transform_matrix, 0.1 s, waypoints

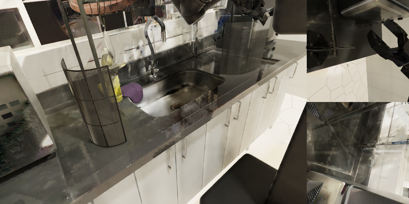R 264 -452 278, 75 30 -60, 38 -93 1, 103. L 198 -268 271, -10 -79 -61, -99 12 1, 4. Camera -272 788 462, 71 -47 -53, -60 -80 -10
right matrix: 0.548 0.378 0.746 0.264 0.236 -0.926 0.296 -0.452 0.802 0.014 -0.597 0.278; gripper: 0.103
left matrix: -0.065 -0.993 -0.096 0.198 -0.604 0.116 -0.789 -0.268 0.794 0.007 -0.607 0.271; gripper: 0.004

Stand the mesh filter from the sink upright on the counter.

left matrix: -0.052 -0.994 -0.091 0.198 -0.608 0.104 -0.787 -0.267 0.792 0.014 -0.610 0.268; gripper: 0.026
